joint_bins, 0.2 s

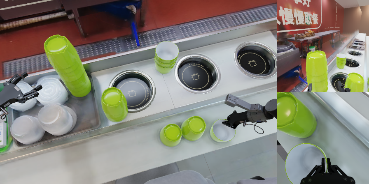R joints 48 108 -79 -105 53 20 49, 266 -414 62, 19 40 -90, 70 -70 -17, 5. L joints -63 71 38 -72 -63 27 -69, 529 326 432, 53 -83 -19, -84 -54 1, 70. Camera 121 76 1047, 39 -12 -91, -30 -96 0

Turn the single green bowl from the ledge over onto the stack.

132 133 135 130 129 126 140 0 128 128 128 128 128 128 128 255
